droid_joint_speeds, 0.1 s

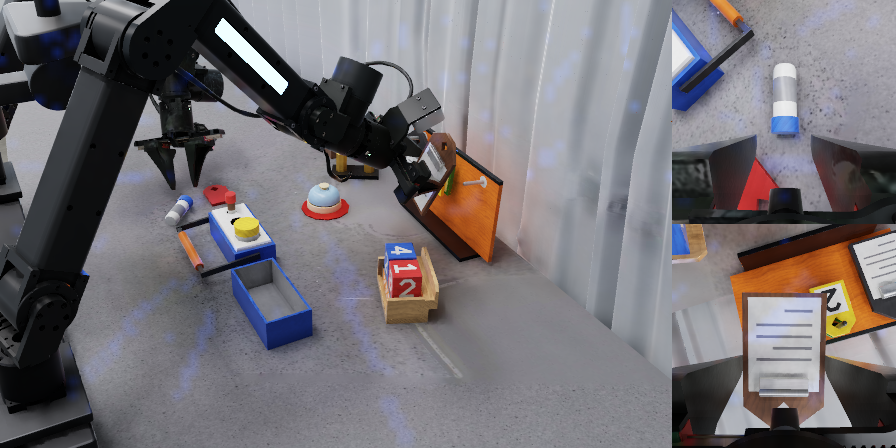R joints 17 121 76 14 16 27, 563 -134 165, 85 -2 -52, 19 95 26, 72. L joints 9 122 66 -48 28 -30, 299 219 46, -15 -49 -86, -70 67 -26, 43. Camera 23 -833 611, 41 74 -53, 87 -49 0

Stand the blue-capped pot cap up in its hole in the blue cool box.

[0.01, 0.37, -0.11, 0.61, 0.13, -0.43, 0.26, 0.00, 0.00, 0.00, 0.00, 0.00, 0.00, 0.48]
